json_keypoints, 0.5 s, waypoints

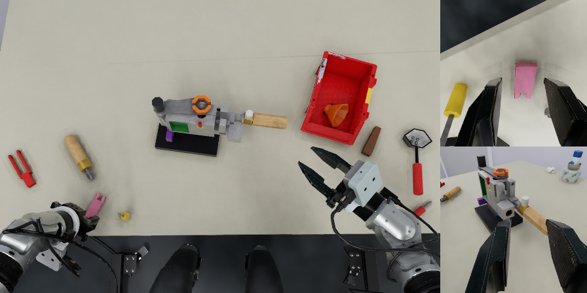R 298 -146 185, 61 78 -12, 79 -62 0, 31. L 184 267 26, 24 -10 -96, 38 93 0, 37. Camera 137 -6 823, 26 2 -97, 8 -100 0
{"right": {"points": [224.6, -239.4, 199.4, 278.2, -130.1, 184.7, 318.1, -161.4, 184.5]}, "left": {"points": [154.4, 279.7, 141.4, 194.4, 293.6, 25.5, 172.8, 240.8, 25.8]}}

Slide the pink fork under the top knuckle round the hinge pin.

{"right": {"points": [224.7, -239.3, 199.3, 278.2, -129.9, 184.7, 318.1, -161.2, 184.6]}, "left": {"points": [157.7, 279.2, 127.3, 197.6, 294.1, 11.6, 175.9, 241.6, 11.3]}}
